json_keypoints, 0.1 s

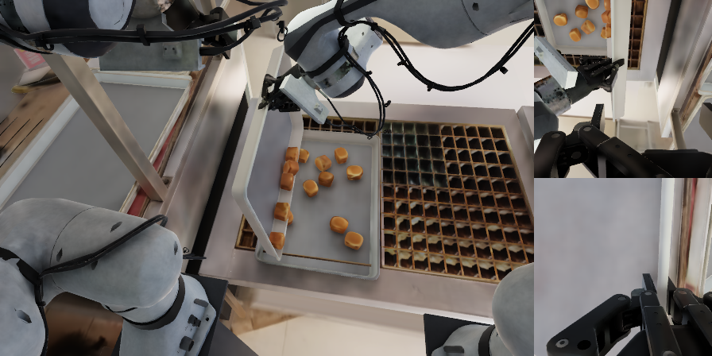R 527 200 112, -1 74 -67, 0 67 74, 12. L 349 241 397, 46 -2 -89, -3 100 -4, 88. Camera -106 7 719, 54 19 -82, 19 -98 -10
{"right": {"points": [528.1, 112.0, 193.1, 526.6, 189.8, 100.4, 526.7, 211.2, 123.9]}, "left": {"points": [293.5, 243.6, 503.3, 347.1, 295.0, 394.7, 350.6, 187.3, 399.0]}}

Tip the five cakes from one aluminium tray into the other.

{"right": {"points": [527.6, 82.4, 191.8, 526.8, 171.5, 110.8, 527.0, 183.9, 127.0]}}
